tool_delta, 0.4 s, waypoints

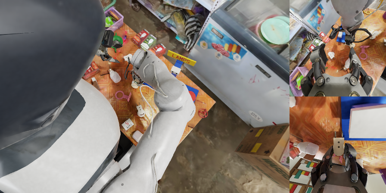R -39 879 354, -15 99 3, 85 15 -51, 33. L -123 696 422, 86 51 -4, -16 20 -97, 69. Camera 925, 1 96 28, 100 -1 0

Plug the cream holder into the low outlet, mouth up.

R492484452509500503467 L500500500500500499501
